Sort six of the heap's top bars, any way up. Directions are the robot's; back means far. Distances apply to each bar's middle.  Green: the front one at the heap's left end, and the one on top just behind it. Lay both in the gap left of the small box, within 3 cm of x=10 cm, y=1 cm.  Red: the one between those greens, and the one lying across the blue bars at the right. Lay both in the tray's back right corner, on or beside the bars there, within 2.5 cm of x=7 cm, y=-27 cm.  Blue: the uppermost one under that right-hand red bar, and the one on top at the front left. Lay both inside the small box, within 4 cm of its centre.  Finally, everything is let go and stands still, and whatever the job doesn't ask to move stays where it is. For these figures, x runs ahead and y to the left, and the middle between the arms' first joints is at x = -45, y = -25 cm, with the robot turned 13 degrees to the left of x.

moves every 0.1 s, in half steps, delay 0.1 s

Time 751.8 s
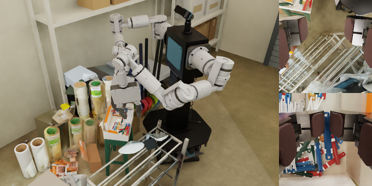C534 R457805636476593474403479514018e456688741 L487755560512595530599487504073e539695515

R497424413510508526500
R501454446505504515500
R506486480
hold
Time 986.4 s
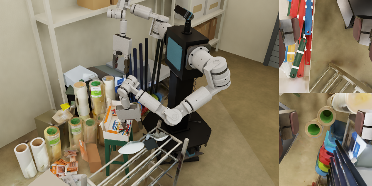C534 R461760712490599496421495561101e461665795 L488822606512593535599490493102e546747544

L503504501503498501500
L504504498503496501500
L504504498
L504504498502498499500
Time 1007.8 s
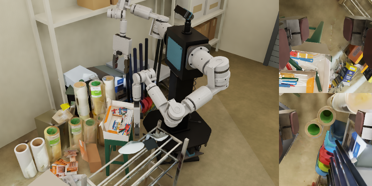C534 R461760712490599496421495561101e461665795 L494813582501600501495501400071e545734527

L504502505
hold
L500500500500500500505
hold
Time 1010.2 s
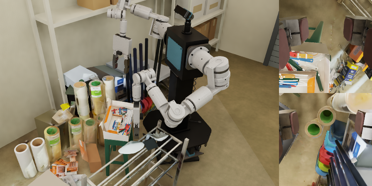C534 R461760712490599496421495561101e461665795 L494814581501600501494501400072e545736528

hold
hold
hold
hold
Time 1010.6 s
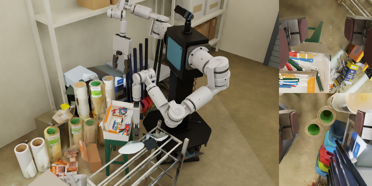C534 R461760712490599496421495561101e461665795 L494814581501600501494501400073e545736528

hold
hold
hold
hold
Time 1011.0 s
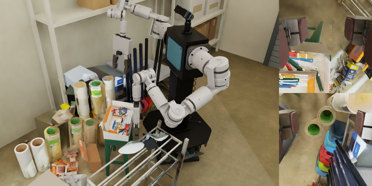C534 R461760712490599496421495561101e461665795 L494814581501600501494501400072e545736528

hold
hold
hold
hold
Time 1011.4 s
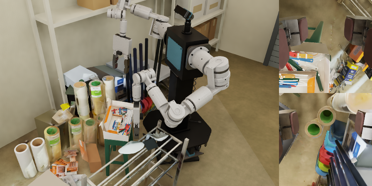C534 R461760712490599496421495561101e461665795 L494814581501600501494501400071e545736528

hold
hold
hold
hold
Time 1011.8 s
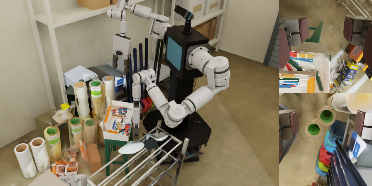C534 R461760712490599496421495561101e461665795 L494814581501600501494501400070e545736528

hold
hold
hold
hold
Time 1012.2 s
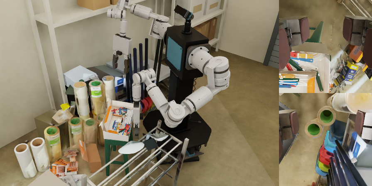C534 R461760712490599496421495561101e461665795 L494814581501600501494501400070e545736528

hold
hold
L483504501504500500500e497496499
L445508499513502499500e492486497
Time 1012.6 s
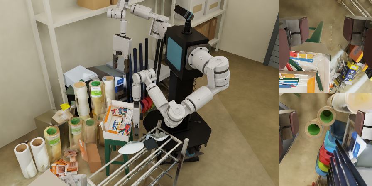C534 R461760712490599496421495561101e461665795 L494814582501600502493502400071e545735528

L414510492517500499500e488478497
L425508486513498500500e488480499
L467504491e496492500
L495500498
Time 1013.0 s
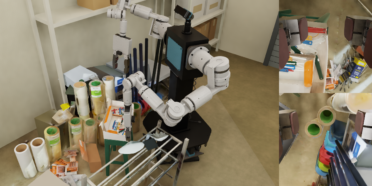C534 R461760712490599496421495561101e461665795 L480815580501599511493511401073e544732527

hold
hold
hold
hold
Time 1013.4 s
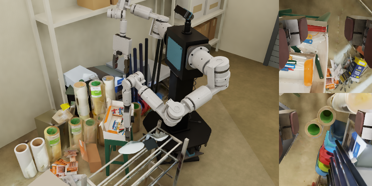C534 R461760712490599496421495561101e461665795 L480815580501599512493512401073e544732527

hold
hold
hold
hold
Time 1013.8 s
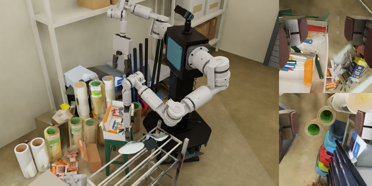C534 R461760712490599496421495561101e461665795 L480815580501599512493512401072e544732527

hold
hold
hold
hold
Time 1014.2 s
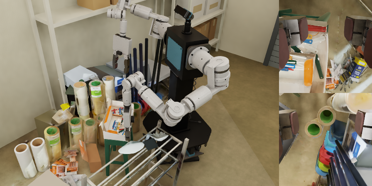C534 R461760712490599496421495561101e461665795 L480815580501599512493512401070e544732527

hold
hold
hold
hold
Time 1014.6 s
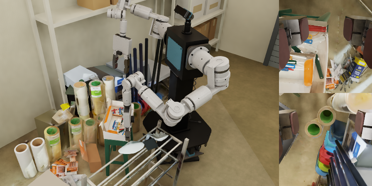C534 R461760712490599496421495561101e461665795 L480815580501599512493512401070e544732527

hold
hold
hold
hold
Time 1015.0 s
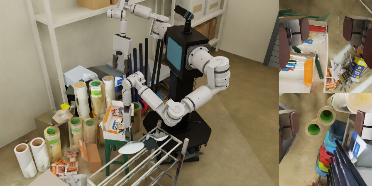C534 R461760712490599496421495561101e461665795 L480815580501599512493512401071e544732527

hold
hold
hold
hold
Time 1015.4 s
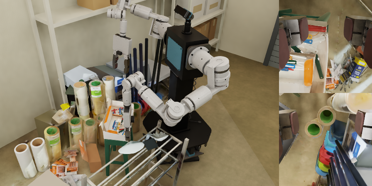C534 R461760712490599496421495561101e461665795 L480815580501599512493512401072e544732527

hold
hold
hold
hold
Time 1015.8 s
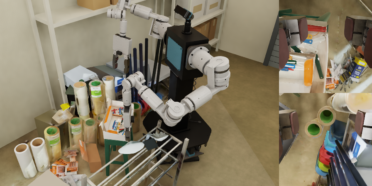C534 R461760712490599496421495561101e461665795 L480815580501599512493512401073e544732527

hold
hold
hold
hold
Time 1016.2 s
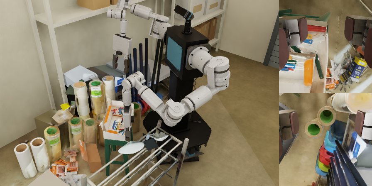C534 R461760712490599496421495561101e461665795 L480815580501599512493512401072e544732527

hold
hold
hold
hold
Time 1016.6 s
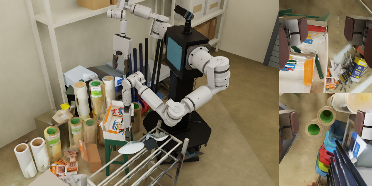C534 R461760712490599496421495561101e461665795 L480815580501599512493512401071e544732527

hold
hold
hold
hold
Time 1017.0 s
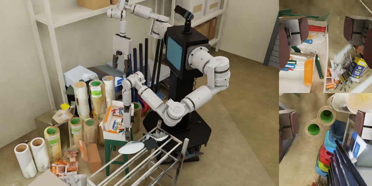C534 R461760712490599496421495561101e461665795 L480815580501599512493512401070e544732527

hold
hold
hold
hold
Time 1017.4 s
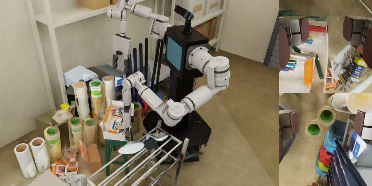C534 R461760712490599496421495561101e461665795 L480815580501599512493512401070e544732527

hold
hold
hold
hold
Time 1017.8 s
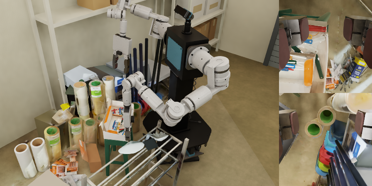C534 R461760712490599496421495561101e461665795 L480815580501599512493512401071e544732527

hold
hold
hold
hold
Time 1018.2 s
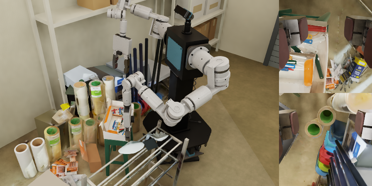C534 R461760712490599496421495561101e461665795 L480815580501599512493512401073e544732527

hold
hold
hold
hold
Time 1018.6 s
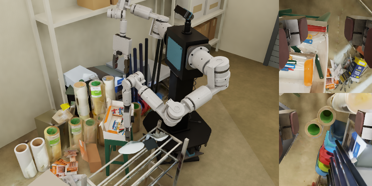C534 R461760712490599496421495561101e461665795 L480815580501599512493512401073e544732527

hold
hold
hold
hold
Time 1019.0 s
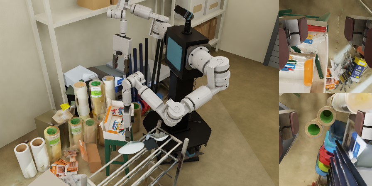C534 R461760712490599496421495561101e461665795 L480815580501599512493512401071e544732527

hold
hold
hold
L500500500500500500460
